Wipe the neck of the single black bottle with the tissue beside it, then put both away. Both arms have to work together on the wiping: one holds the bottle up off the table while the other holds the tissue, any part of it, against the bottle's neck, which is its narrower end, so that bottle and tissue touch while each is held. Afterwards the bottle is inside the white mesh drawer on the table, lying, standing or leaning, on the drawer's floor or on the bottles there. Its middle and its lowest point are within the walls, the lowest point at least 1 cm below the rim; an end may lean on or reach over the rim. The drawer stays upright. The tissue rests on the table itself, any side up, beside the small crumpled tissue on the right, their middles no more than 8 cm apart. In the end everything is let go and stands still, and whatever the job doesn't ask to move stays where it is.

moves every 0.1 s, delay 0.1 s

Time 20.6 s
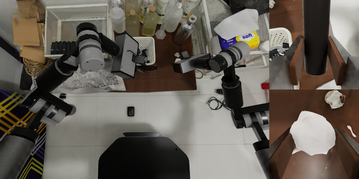C581 R561689316487593535594500533037e621666242 L511655301555583495488502401022e410634263 E500537

L464511555508489505490e494506498
L451515565509487506490e492506497
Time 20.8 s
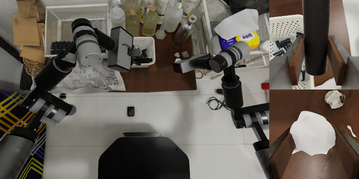C581 R561689316487593535594500533037e621666242 L505656310553585503494507400022e409635262 E500537

L438519568509485508490e491508497
L423522568509484512490e491508496
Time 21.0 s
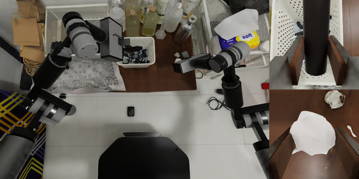C581 R561689316487593535594500533037e621666242 L493660325547587514504514401022e408636262 E500537

L415523561507485513490e491507496
L410525552505485514490e491508496
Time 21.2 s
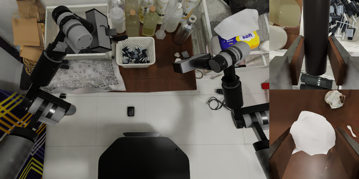C581 R562689316487593535594500533037e621666242 L475665340536590525515521403022e406638261 E500537

L408526540504485515490e491509496
L412524528502487515490e492509495
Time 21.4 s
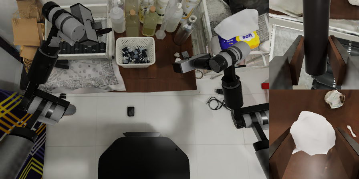C581 R562689316487593535594500533037e621666242 L455670351522592533523527407022e404639260 E500537

L419521518500489514490e493507496
L434517510500492511490e494506497
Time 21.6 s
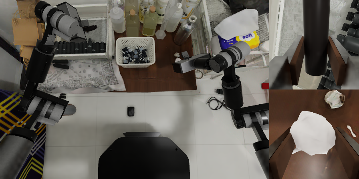C581 R561689316487593535594500533037e621666242 L436675357508593535529532410022e402641259 E500537

L451513505499494508490e495505497
L471508502499496505490e498502499
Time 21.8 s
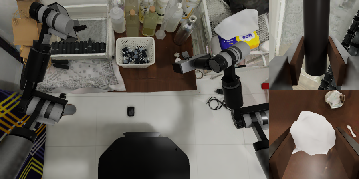C581 R561689316487593535594500533037e621666242 L422679358499594535531534411022e401642259 E500537

L490502501e499501500
hold
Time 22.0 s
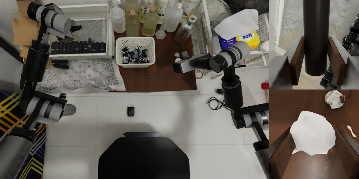C581 R561689316487593535594500533037e621666242 L418680359495594535533534412022e401643258 E500537

hold
hold
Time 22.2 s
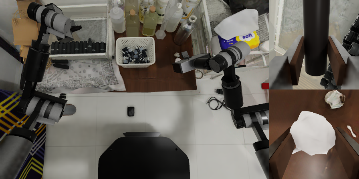C581 R561689317487593535594500533037e621666242 L417680359495594535533534412022e400643258 E500537

hold
R500503501497499498490 L500505502
R500507501493499497490 L501509505
R499507501493500497490 L500510506
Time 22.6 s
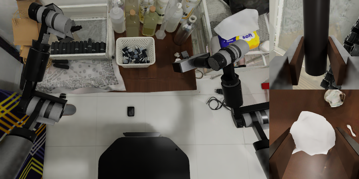C581 R562690317489594531594500534037e620665243 L418681360495594535533534412022e401643259 E500537

R499507501493500497490 L500509507
R500507501492500498490e484493504 L500509507
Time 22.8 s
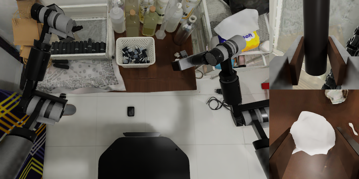C581 R562692317491596526594499534037e618663245 L418684361495594535533534412022e401642259 E500537

R500506501493500498490e483494503 L501509506
R498507500496500498490 L501509506
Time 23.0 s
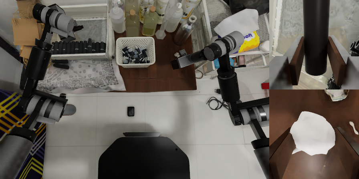C581 R562694317493598520594500534037e615661246 L418686363495594535533534412022e402641259 E500537

R499507501497500499490 L500510506
R500507501 L500510505
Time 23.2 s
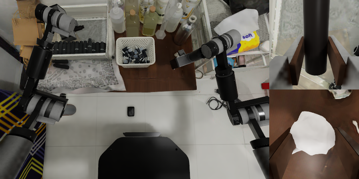C581 R562695317494598517594500533037e613660246 L418688364495594535533534412022e402641259 E500537

R500507501 L500510505
R500508501e493506494 L500510505
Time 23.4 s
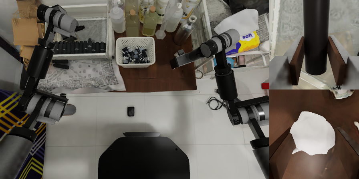C581 R562697317494598516594500533037e612660246 L418690365495594535533534412022e403640260 E500537

R500508501e492506493 L500510504
R498508500 L501511503
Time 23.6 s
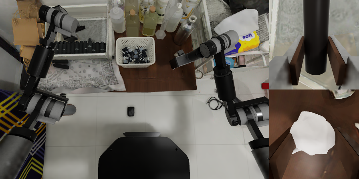C581 R562698318495598516594500533037e611661245 L418692366495594535533534412022e403640260 E500537

R499508500 L501511502
R500507500 L500511502
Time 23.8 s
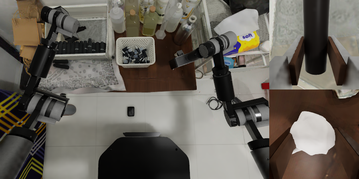C581 R562700318494598516594500533037e611662244 L418695367495594535533534412023e404640260 E500537

R500507501 L500512502
R500506500 L500510500
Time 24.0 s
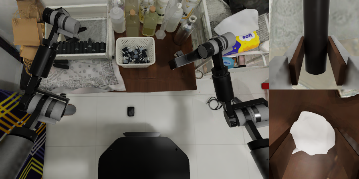C581 R561701318494598516594500533037e611663244 L418697368495594535533534412023e404640260 E500537

R500505499e494505494 L500509500
R500503500500499500520e494504495 L500505500500501500515
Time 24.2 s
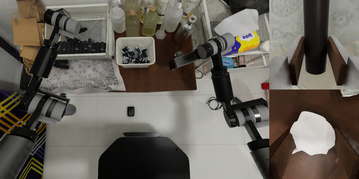C581 R562703318494599516594500533037e610663243 L418699368495594535533534412023e404640260 E500537

R499501500500499500520 L500501499500501501515
R500500500500500500513 L500500500500500500508
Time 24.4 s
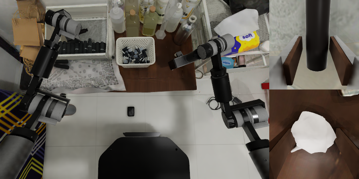C581 R562703318494599516594500534050e609664243 L418700368495594535532534412033e404640260 E500537

hold
hold
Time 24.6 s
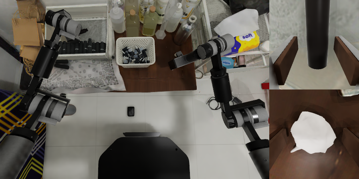C581 R562703318494599516594500534057e609664243 L418700368495594535532534412038e404640260 E500537

hold
R500486499 L500485499
R500473499 L500470499
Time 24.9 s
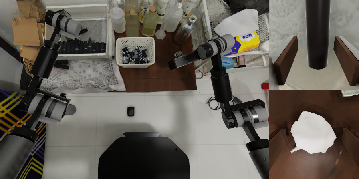C581 R562702318494599516594500534057e609663243 L418699367495594534532534412038e404640260 E500537

R499460497 L500456498
R499451494 L500447494
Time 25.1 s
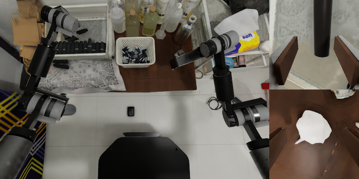C581 R562695317494599516594500534057e609661245 L418691367495594534532534411038e403638261 E500537

R499449491 L500445491
R500451488e489484508 L500447489
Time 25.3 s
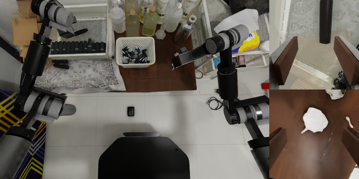C581 R562684315494599516594500534057e608657248 L418679365495594534532534411038e403636262 E500537

R500472493e491492503 L500469494
R498494500 L501493501
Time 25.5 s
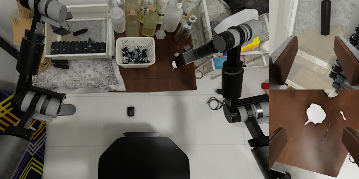C581 R562675313494599516594500534057e606654249 L418670363495594534532534411038e402634262 E500537

hold
hold
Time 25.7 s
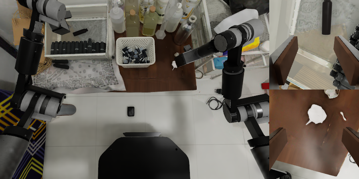C581 R562674313494599516594500534057e605654249 L418669363495594535532534412038e402633263 E500537

hold
hold
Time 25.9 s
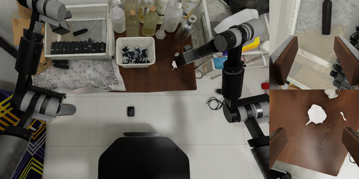C581 R562674313494599516594500534057e605654249 L418669363495594535532534412038e402633263 E500537

hold
hold
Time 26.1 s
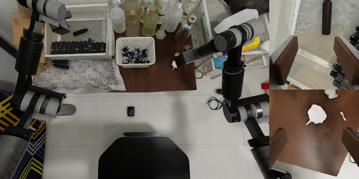C581 R562674313494599516594500534057e605654249 L418669363495594535532534412038e402633263 E500537

hold
hold
